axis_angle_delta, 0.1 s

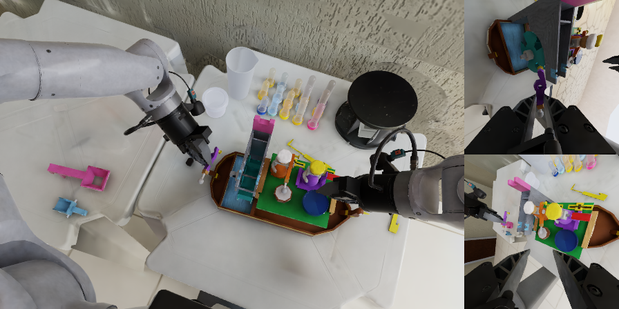R 332 -107 276, 0 62 -78, 21 -77 -60, 37. L 323 154 226, -30 -62 -73, -4 -75 66, 10. Camera 100 12 897, 37 13 -92, 34 -94 0

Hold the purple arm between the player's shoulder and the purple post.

right position: 0.3 -0.7 0.1; rotation: 0.88 0.23 -0.41 4.0; gripper: 3.6
left position: 0.2 -1.8 1.9; rotation: -0.99 0.03 -0.15 3.8; gripper: 0.0
